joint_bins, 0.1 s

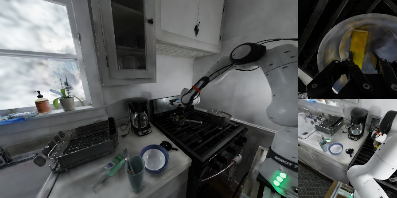R joints -28 29 27 -123 -9 160 -122, 614 19 67, 19 15 -97, -79 -57 -24, 42. Camera 48 671 495, 85 -48 -22, -50 -87 -3

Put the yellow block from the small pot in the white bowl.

128 128 128 128 128 128 128 122
